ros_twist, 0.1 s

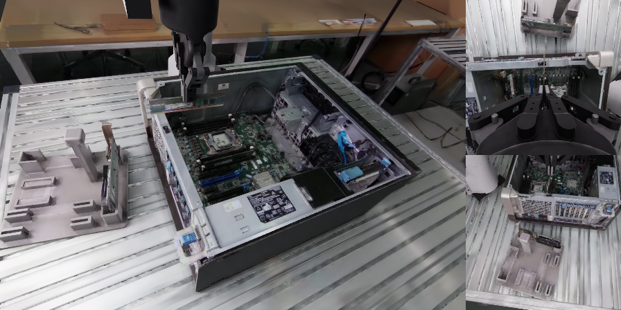R 340 96 250, 0 0 -100, -84 -54 0, 2. Camera 669 199 492, -66 -1 -75, -19 97 15

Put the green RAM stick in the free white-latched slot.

twist: {linear: {x: -0.073, y: 0.097, z: -0.028}, angular: {x: 0.03, y: -0.04, z: 0.09}}
gripper: {position: 0.000}
